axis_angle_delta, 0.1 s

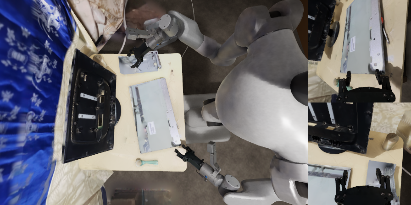R 455 -314 213, 77 25 -59, 29 -96 -3, 70. L 214 196 108, 61 -56 -56, -75 -18 -64, 62. Camera 355 61 839, -1 -20 -98, -100 7 0

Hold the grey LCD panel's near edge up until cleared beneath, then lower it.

left position: -1.8 -1.3 -1.2; rotation: 0.30 -0.33 -0.89 3.4; gripper: 6.6
